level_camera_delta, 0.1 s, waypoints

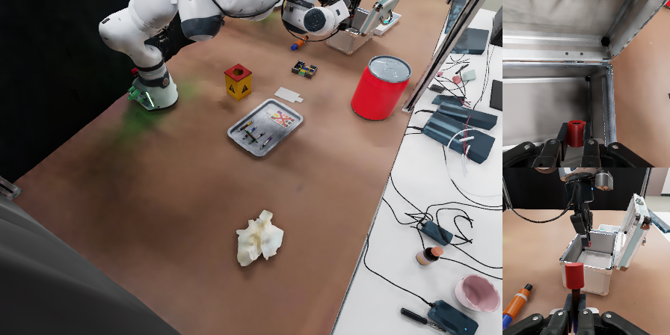R 359 627 1170, 44 45 78, 88 -4 -48, 9. L 504 704 1409, -1 94 -33, -70 -25 -67, 19. Camera 868, 0 83 56, 100 0 0

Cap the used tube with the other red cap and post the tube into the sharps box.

R498497501516511516491 L470495482488496508482
